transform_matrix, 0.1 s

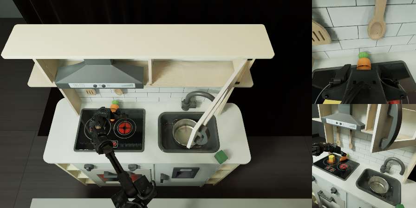R 429 166 64, 80 -12 -59, -15 -99 0, 50. Camera 0 0 837, 51 -2 -86, -3 -100 0
matrix: 0.579 -0.151 0.801 0.429 -0.085 -0.989 -0.125 0.166 0.811 0.004 -0.585 0.064; gripper: 0.050

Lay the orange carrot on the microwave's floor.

matrix: 0.578 -0.151 0.802 0.434 -0.086 -0.988 -0.125 0.166 0.812 0.003 -0.584 0.049
